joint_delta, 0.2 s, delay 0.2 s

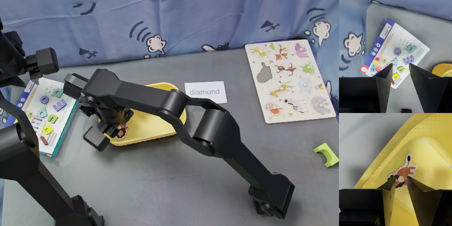R joints 54 134 109 -65 0 9, 266 132 22, 0 0 -100, 70 -71 0, 19. L joints 16 117 108 -80 0 7, 377 335 140, 1 1 -100, 14 -99 0, 29. Camera -22 42 784, 37 -7 -93, -16 -99 1

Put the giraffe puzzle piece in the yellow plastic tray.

R434353394460500454501 L500500500500500500501
